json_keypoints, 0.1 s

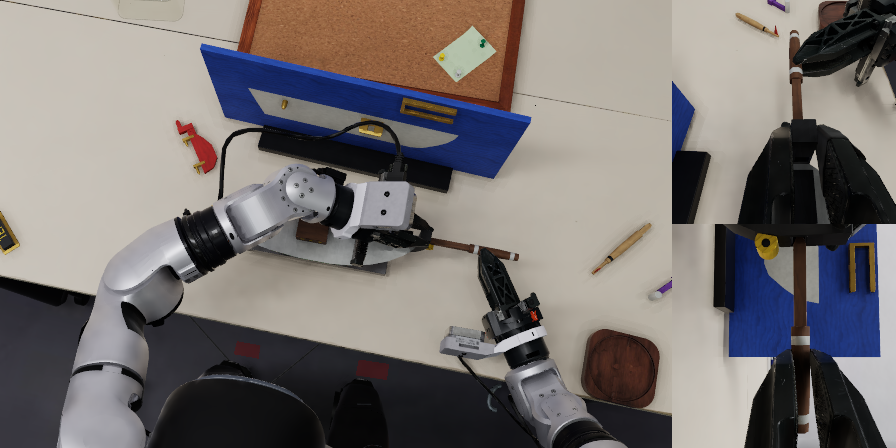R 301 -195 95, 85 52 -3, 3 0 100, 9. L 309 -113 118, 2 -88 -48, -100 -1 -2, 13. Camera 82 -54 940, 26 5 -96, 20 -98 0
{"right": {"points": [198.2, -257.6, 97.8, 300.3, -195.5, 79.8, 301.2, -195.3, 109.3]}, "left": {"points": [307.1, -8.1, 176.2, 292.7, -113.3, 118.0, 325.3, -113.1, 118.7]}}

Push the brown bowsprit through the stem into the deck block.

{"right": {"points": [197.2, -252.4, 97.7, 299.5, -190.3, 84.4, 300.1, -190.3, 104.4]}, "left": {"points": [307.2, -8.1, 176.4, 299.0, -113.2, 118.2, 319.0, -113.1, 118.7]}}
